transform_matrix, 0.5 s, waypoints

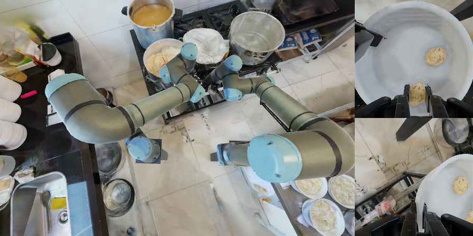R 388 -23 140, 7 39 -92, 14 91 40, 9. L 435 79 163, 13 5 -99, -41 91 0, 25. Camera -69 90 986, 29 3 -96, 3 -100 -3
right matrix: -0.987 0.143 0.067 0.388 0.158 0.907 0.391 -0.023 -0.004 0.397 -0.918 0.140; gripper: 0.009
left matrix: -0.903 -0.411 0.127 0.435 -0.408 0.912 0.052 0.079 -0.137 -0.005 -0.991 0.163; gripper: 0.025

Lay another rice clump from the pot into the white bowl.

right matrix: -0.987 0.144 0.067 0.388 0.158 0.906 0.391 -0.023 -0.004 0.397 -0.918 0.140
left matrix: -0.903 -0.411 0.125 0.434 -0.408 0.912 0.053 0.080 -0.136 -0.003 -0.991 0.147
